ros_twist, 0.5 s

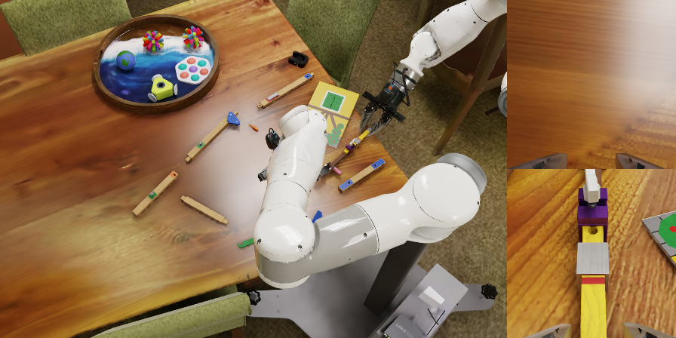R 313 -146 26, 0 78 -63, 100 1 0, 24. L 370 197 98, 25 -3 -97, -22 -98 -3, 22. Camera -33 693 1204, 36 -36 -86, -71 -70 0

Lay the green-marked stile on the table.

right_twist: {linear: {x: -0.001, y: -0.021, z: 0.035}, angular: {x: 0.00, y: 0.00, z: 0.00}}
right_gripper: {position: 0.024}
left_twist: {linear: {x: 0.050, y: -0.004, z: 0.052}, angular: {x: 0.11, y: -0.02, z: -0.20}}
left_gripper: {position: 0.038}
